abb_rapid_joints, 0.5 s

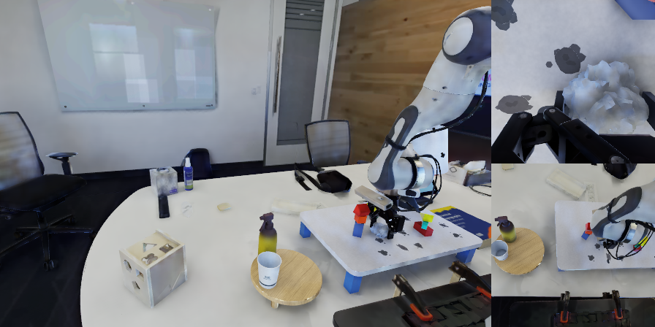R joints -10 36 -3 -132 1 167 72, 476 -125 109, -3 -1 -100, 100 3 -3, 77. Camera -146 612 662, 90 -28 -34, -29 -96 3
MoveAbsJ [-10.5,36.3,-3.5,-132.4,1.2,167.4,72.5], vmax, fine, tool0;
g_MoveTo 76.8;

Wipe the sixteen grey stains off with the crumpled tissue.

MoveAbsJ [-15.3,35.9,-3.3,-133.4,0.9,167.0,68.3], vmax, fine, tool0;
g_MoveTo 37.3;
